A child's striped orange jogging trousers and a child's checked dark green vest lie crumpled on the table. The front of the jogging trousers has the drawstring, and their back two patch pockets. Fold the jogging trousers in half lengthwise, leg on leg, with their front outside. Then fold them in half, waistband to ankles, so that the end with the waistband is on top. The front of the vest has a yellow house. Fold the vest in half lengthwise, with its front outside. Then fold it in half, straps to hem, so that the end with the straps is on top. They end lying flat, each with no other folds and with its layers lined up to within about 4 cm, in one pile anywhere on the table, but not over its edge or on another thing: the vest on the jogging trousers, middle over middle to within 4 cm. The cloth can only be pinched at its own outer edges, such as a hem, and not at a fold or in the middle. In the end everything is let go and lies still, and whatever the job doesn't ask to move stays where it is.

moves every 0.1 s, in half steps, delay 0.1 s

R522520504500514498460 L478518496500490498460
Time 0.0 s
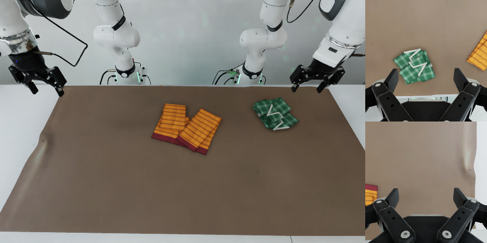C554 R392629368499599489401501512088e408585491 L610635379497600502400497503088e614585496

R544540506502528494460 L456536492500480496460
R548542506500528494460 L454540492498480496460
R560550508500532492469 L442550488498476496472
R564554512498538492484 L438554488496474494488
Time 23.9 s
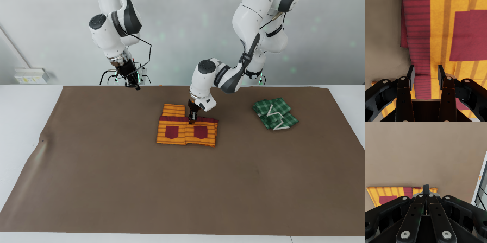C554 R449682429525597500507499600000e405588543 L512716408485599499492498400041e594593481

L518498522
L516496520
L516494520
L516494518
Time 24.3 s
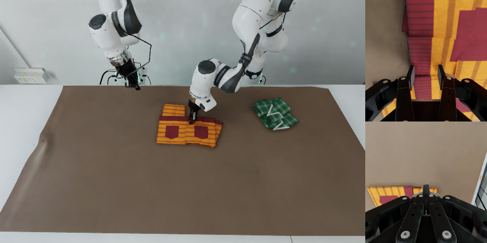C554 R449682429525597500507499600000e405588543 L512717408486599500492499400041e594592482

L516494518
L514494518
L510494514
L504494508
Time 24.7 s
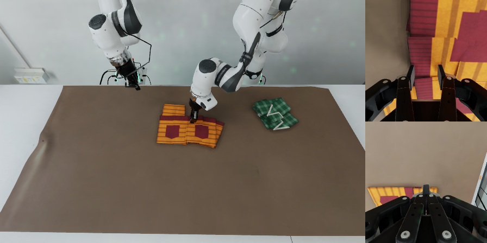C554 R449682429525597500507499600000e405588542 L515717410486599500492499400041e594592483

L498494502
L494494498
L492496498
L494498496
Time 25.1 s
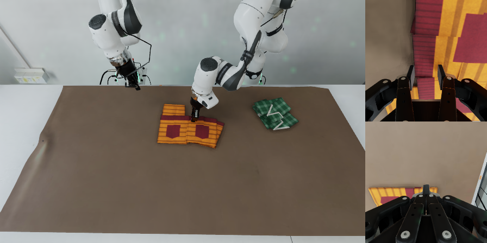C554 R449682429525597500507499600000e405588542 L515716411486599499493498400041e595591484

L494498498
L496498498
L496498498
L496498496
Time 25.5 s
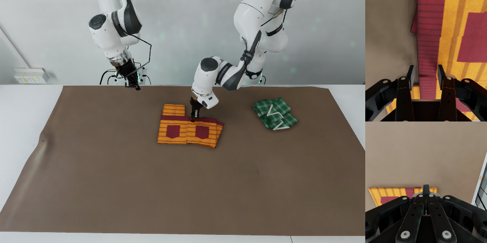C554 R449682429525597500507499600000e405588542 L515716411485599499492498400041e595591484

L496498496
L498500496
L498500496
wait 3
L500502500502500500460
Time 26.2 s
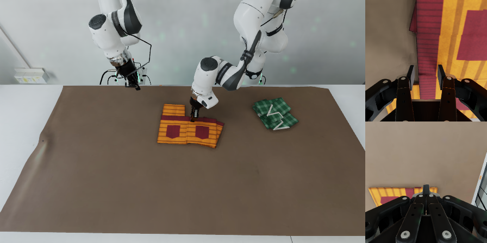C554 R449682429525597500507499600000e405588542 L514715411485599499492498400041e595591484

L500502500502500500460
L500504500502500500463
L500504500500500500479
L500504500500500500489
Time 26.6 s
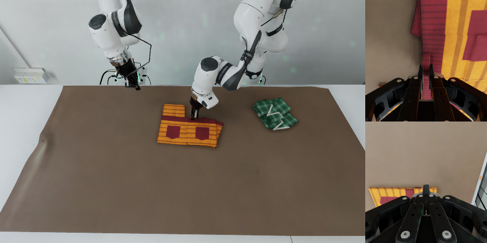C554 R449682429525597500507499600000e405588542 L514715411485599499492498400011e595591484

L500504500500500500489
L500504500500500500489
hold
hold
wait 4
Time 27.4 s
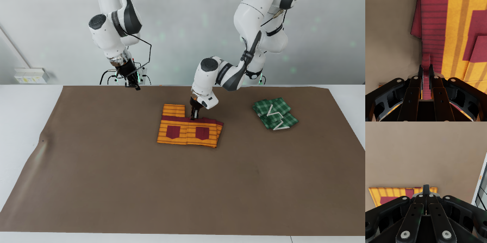C554 R449682429525597500507499600000e405588542 L514716411485599500492498400011e595591484

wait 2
L498462484
L498426470
L498392462502500500490
L502368462
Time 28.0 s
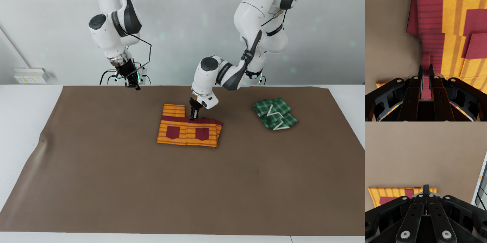C554 R449682429525597500507498600000e405588542 L513708406484599500492498400011e596591485

L506356480
L508352496
L512356524
L514362542
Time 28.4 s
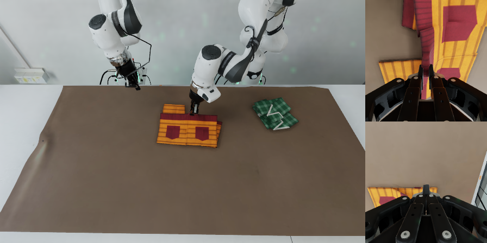C554 R449682429525597500507498600000e405588542 L512688404484599500492499400011e599588490

L518380572502500498490
L520396596
L522436610504498496490
L526468618504496496490
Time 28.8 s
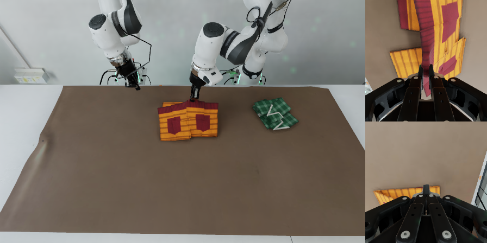C554 R449682429525597500507498600000e405588542 L512674414484599502490500401011e602586499

L528494608504496496490
L530518604504494496490
L530534600502494496490
L528536588502492498490
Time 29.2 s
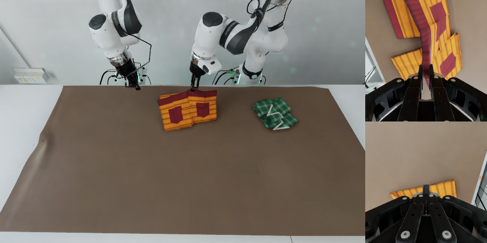C554 R449682429525597500507498600000e405588542 L514678428485599506489504401011e605584507

L524546584500492500490
L522552580500492500490
L520550572500494500490
L520556570500494500490
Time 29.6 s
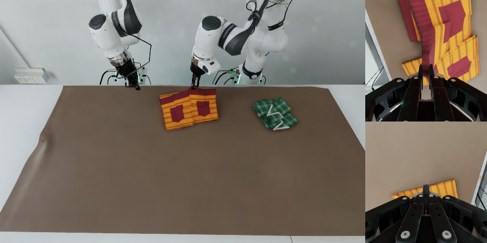C554 R449682429525597500507498600000e405588542 L515687437486599508489507401011e606584511

L518562566500494500490
L518558560500494500490
L516564558502494500490
L514568554502494500490
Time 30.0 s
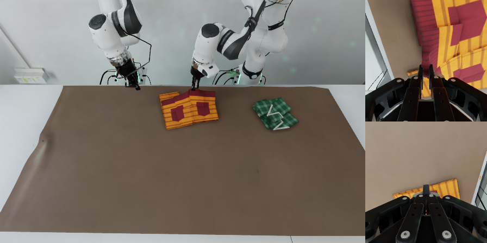C554 R449682429525597500507498600000e405588542 L516696444486598510490509401011e606584512

L512562548
L508562542502496500490
L504558538504496500490
L500554534
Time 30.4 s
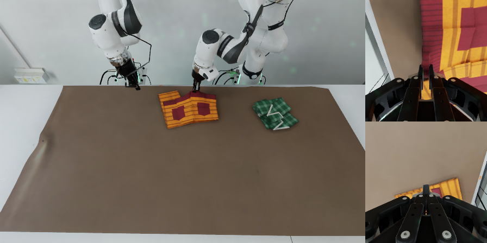C554 R449682429525597500507498600000e405588542 L518705449486598512491510401011e605584511

L498544528504498500490
L498538526
L498532522504498500490
L498526522
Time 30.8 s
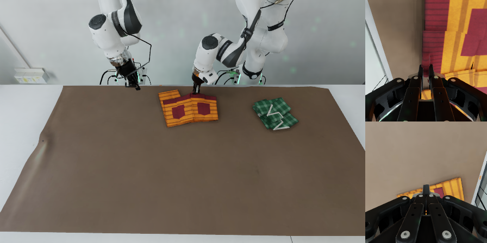C554 R449682429525597500507498600000e405588542 L518712452486598514492513401011e604585508

L496524520
L496522520
L496522520502500500490
L498522520
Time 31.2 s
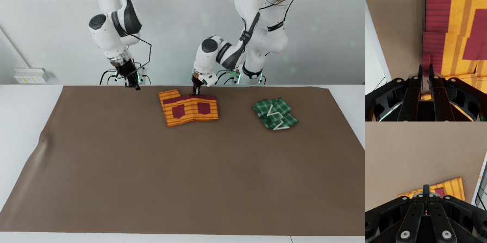C554 R449682429525597500507498600000e405588542 L518714453487598515492514401011e603585507

L498518518
L496512516
L496508514
L496504514
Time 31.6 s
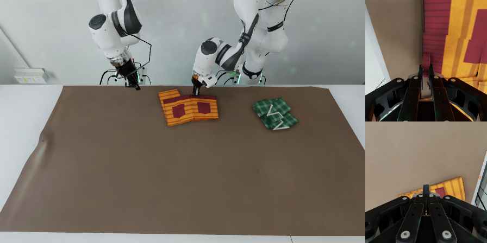C554 R449682429525597500507498600000e405588542 L518716453487598515492515401011e602585506

L498504514
L498504514
L498502512
L502502506
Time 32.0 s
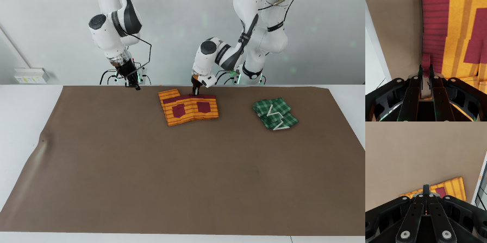C554 R449682429525597500507498600000e405588542 L517716455486598515491514401011e602585506

L504500502
L506500498
L506500498
L506500500
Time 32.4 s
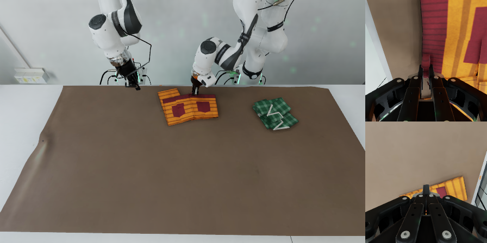C554 R449682429525597500507498600000e405588542 L517716455486598515491514401011e602585506

L504498502
hold
hold
hold
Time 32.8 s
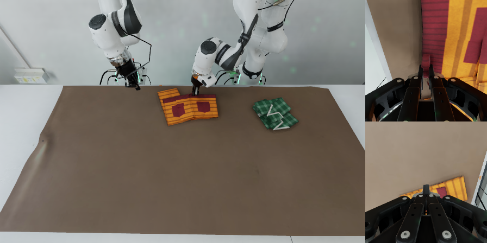C554 R449682429525597500507498600000e405588542 L517716455486598515492514401011e602585506

hold
hold
hold
hold
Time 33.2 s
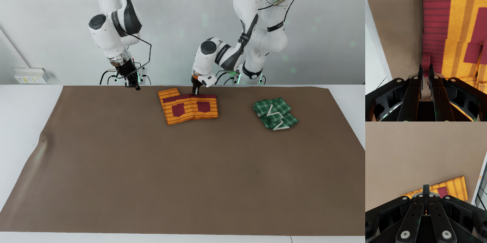C554 R449682429525597500507498600000e405588542 L518717455487598515492515401011e602585506

hold
hold
hold
hold
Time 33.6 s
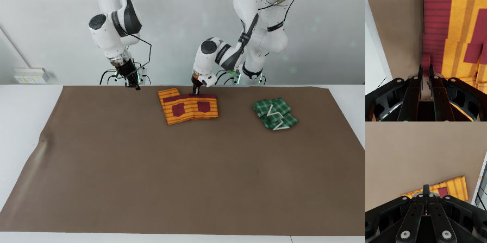C554 R449682429525597500507498600000e405588542 L518716455487598515492514401011e602585506

hold
hold
hold
hold
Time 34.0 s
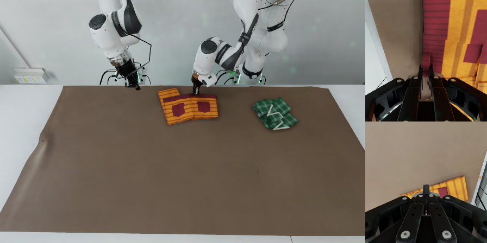C554 R449682429525597500507498600000e405588542 L518716455486598515492514401011e603585507

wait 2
L500460480498498500490
L502420460494496500490
L504386442490496500490
L508364428488496498490
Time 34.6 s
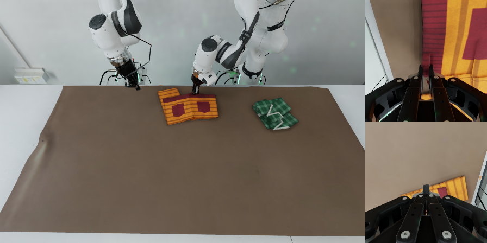C554 R449682429525597500507498600000e405588542 L517709452484598513494512401011e605584510

L516366412490496496490
L522376400494494494490
L524394384502494494490
L522410372508494494490
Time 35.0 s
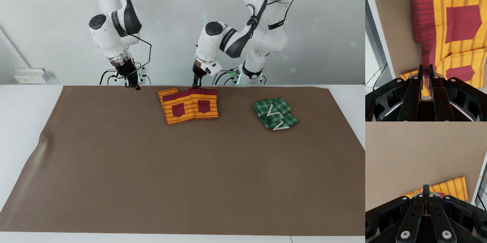C554 R449682429525597500507498600000e405588542 L518689441483598508497508400011e609584515

L520434372512496494490
L514456374514498494490
L508476378516500494490
L506490376518502494490
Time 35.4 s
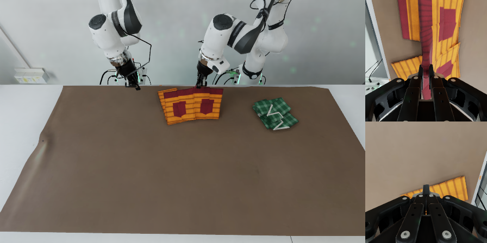C554 R449682429525597500507498600000e405588542 L521677427482598512502512401011e607584509

L508498374520502494490
L510502372520502494490
L512512368520502494490
L514520366520502494490
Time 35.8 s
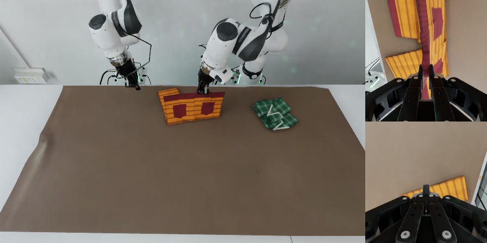C554 R449682429525597500507498600000e405588542 L521674414482596520504521402011e603586496

L516526368518502494490
L518538368518500496490
L518546370518500496490
L520552372518502496490
